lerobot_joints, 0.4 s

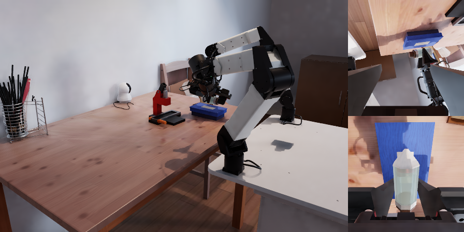R joints 21 115 92 -69 1 23, 346 -167 86, -2 0 -100, -3 -100 0, 37. L joints -26 54 40 -32 34 47, 201 98 180, 27 -76 -60, 96 17 21, 70. Camera -343 1109 502, 55 -77 -33, -81 -58 1
{"right_j1.pos": 21.1, "right_j2.pos": 114.7, "right_j3.pos": 92.0, "right_j4.pos": -68.9, "right_j5.pos": 1.4, "right_j6.pos": 23.2, "right_grip.pos": 42, "left_j1.pos": -26.4, "left_j2.pos": 54.1, "left_j3.pos": 40.4, "left_j4.pos": -31.5, "left_j5.pos": 34.4, "left_j6.pos": 47.0, "left_grip.pos": 79}

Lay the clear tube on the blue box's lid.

{"right_j1.pos": 20.8, "right_j2.pos": 115.3, "right_j3.pos": 90.1, "right_j4.pos": -65.8, "right_j5.pos": 1.4, "right_j6.pos": 22.6, "right_grip.pos": 0, "left_j1.pos": -26.4, "left_j2.pos": 54.1, "left_j3.pos": 40.4, "left_j4.pos": -31.5, "left_j5.pos": 34.4, "left_j6.pos": 47.0, "left_grip.pos": 80}
